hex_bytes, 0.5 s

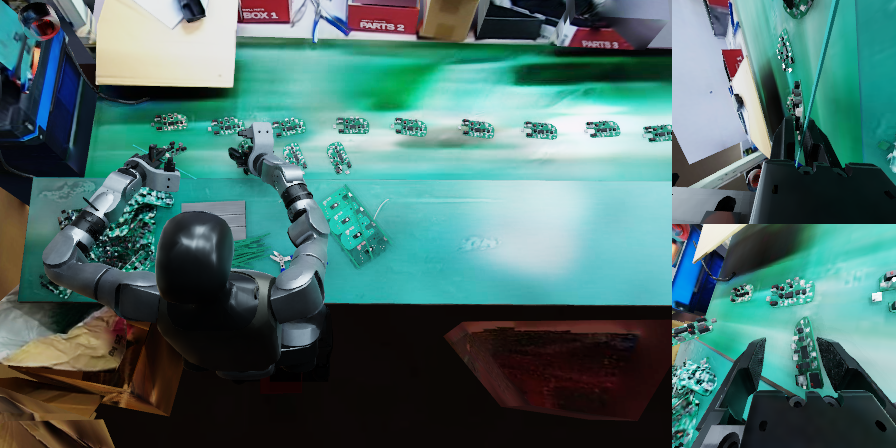R -228 1335 605, -54 62 57, 83 51 24, 56. L -394 1272 569, 28 63 73, -23 78 -58, 7. Camera 1360, 0 95 30, 100 0 0

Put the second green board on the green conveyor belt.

8268636017FA7F67EE4066DD7EF97E6364C464FFFF
